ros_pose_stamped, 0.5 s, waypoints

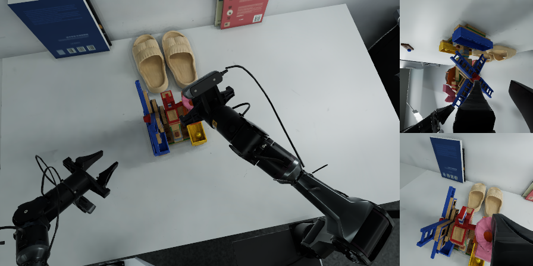R 410 -29 310, 79 34 -50, 39 -92 -2, 0. L 309 230 191, 59 -63 -50, 74 68 1, 47. Camera 118 13 930, 29 -6 -96, -19 -98 0
right_pose: {position: {x: 0.4104, y: -0.0294, z: 0.3097}, orientation: {x: -0.850, y: -0.169, z: -0.487, w: 0.106}}
right_gripper: {position: 0.0000}
left_pose: {position: {x: 0.3094, y: 0.2299, z: 0.1915}, orientation: {x: 0.350, y: 0.792, z: -0.197, w: 0.460}}
left_gripper: {position: 0.0467}

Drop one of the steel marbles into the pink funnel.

right_pose: {position: {x: 0.4118, y: -0.0256, z: 0.3095}, orientation: {x: -0.848, y: -0.174, z: -0.490, w: 0.103}}
left_pose: {position: {x: 0.3094, y: 0.2300, z: 0.1916}, orientation: {x: 0.351, y: 0.792, z: -0.196, w: 0.460}}
left_gripper: {position: 0.0475}
